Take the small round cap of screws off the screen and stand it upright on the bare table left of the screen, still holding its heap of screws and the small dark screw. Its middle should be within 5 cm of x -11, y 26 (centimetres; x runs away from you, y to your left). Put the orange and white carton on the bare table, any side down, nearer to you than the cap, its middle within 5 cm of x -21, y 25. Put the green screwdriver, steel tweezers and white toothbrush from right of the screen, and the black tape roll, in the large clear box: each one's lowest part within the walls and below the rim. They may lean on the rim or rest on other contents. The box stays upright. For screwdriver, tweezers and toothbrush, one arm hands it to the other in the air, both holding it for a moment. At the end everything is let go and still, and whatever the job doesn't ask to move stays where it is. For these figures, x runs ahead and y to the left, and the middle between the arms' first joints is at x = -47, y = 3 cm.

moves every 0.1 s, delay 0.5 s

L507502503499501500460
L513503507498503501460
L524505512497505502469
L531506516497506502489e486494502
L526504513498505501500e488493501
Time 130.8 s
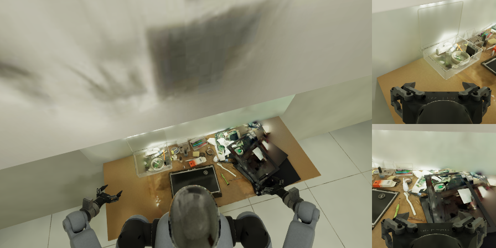C555 R615800354466557575591500542102e598772221 L389804344528559575594498466101e417772214

L526505511497505502500
L529507513497506502500
L536506517497508502500
L522503511498505502500
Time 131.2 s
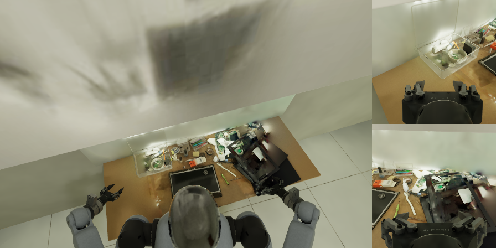C555 R615800354466557575591500542102e598772221 L396807348531563572592498462062e415771215

L522503511498504502500
L527506514497505502500e480495511
L536506517497507502500e475495517
L522504509498505502500
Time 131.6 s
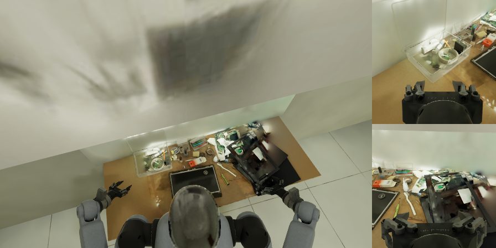C555 R615800354466557575591500542102e598772221 L406809351534566567590499456062e410770217

L523504510498505502500
L527506514497505503500
L535510512496508503500
L522509504497505502500
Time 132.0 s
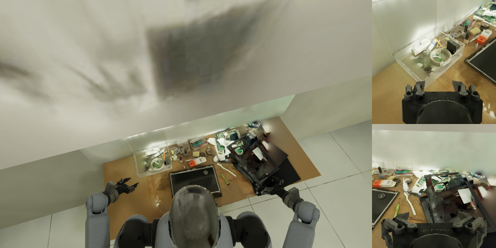C555 R615800354466557575591500542102e598772221 L416811356536570562587499451062e403769222

L521507507497504502500e466470529
L527508513497505503500e459462545
L533510514496508504500
L521506507497505502500
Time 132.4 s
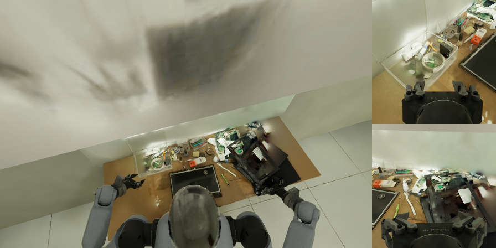C555 R615800354466557575591500542102e598772221 L426813362538572558583501445062e388759229

L519506509498504502500e484482537
L526509512497505503500e482478552
L530508516497507504500
L517506509498504503500
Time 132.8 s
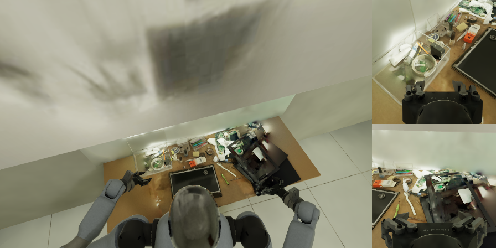C555 R615800354466557575591500542102e598772221 L437816366539576552579501439062e374746243

L517506509498504503500e496490537
L525508512497505503500e498487551
L531508518497506504500
L520507512498504504500e502487545
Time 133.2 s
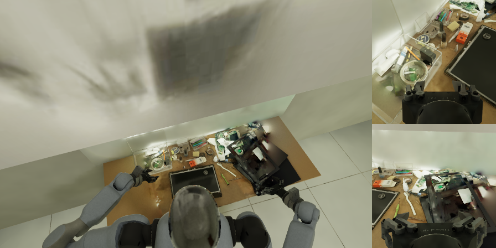C555 R615800354466557575591500542102e598772221 L448818370540579546575501433062e367739262

L522508513498505504500e506486548
L526508515498506504500
L530508517498506504500
L517506511499504503500
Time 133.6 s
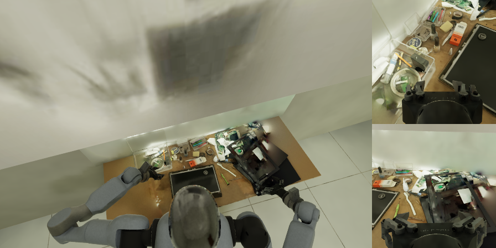C555 R615800354466557575591500542102e598772221 L458821375540582541570501429062e367735282

L517506511499504503500
L523509514498505504500e520487545
L533507518498506504500e527484554
L516505513499503503500
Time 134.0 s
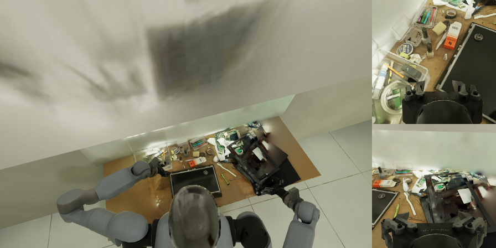C555 R615800354466557575591500542102e598772221 L470824380539585535564502423062e371730301

L516506512499503503500
L522509514498505504500
L533508518498506504500e536486544
L516505514499503503500
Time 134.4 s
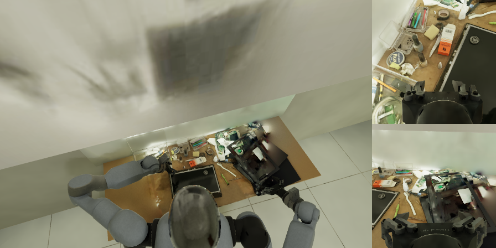C555 R615800354466557575591500542102e598772221 L478826383538587531559503420062e377727315

L515505514499503503500
L522508515498504504500e532490529
L530507516499506504500e540488533
L517504514500504503500
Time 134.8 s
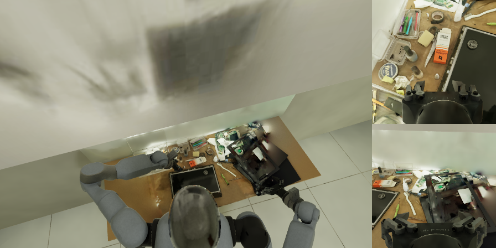C555 R615800354466557575591500542102e598772221 L488828388536589526554503416062e387724329

L511505511500502503500
L513505510499502502500e525488516
L515504508499503502500e528483517
L508503510500502502500
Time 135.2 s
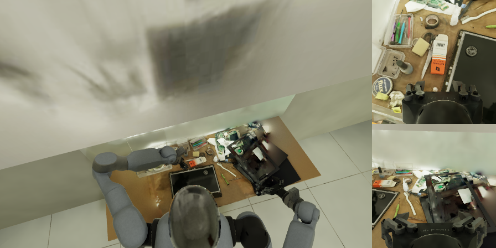C555 R615800354466557575591500542102e598772221 L500831393533592522547504412062e401720341

L507503508500501502500
L506503505e519487509
L506503503500501501500e520482509
L502501505
